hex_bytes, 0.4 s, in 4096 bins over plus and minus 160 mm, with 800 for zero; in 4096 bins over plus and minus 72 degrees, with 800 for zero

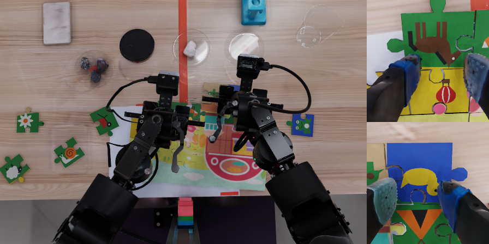R 125 827 153, 3 95 32, 99 0 -10, 29. L -35 828 112, 5 97 25, 99 -2 -13, 30. Camera 848, 0 99 11, 100 0 0

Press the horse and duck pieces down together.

88C7F68378088107F7F7788C80482780E8177E4F68
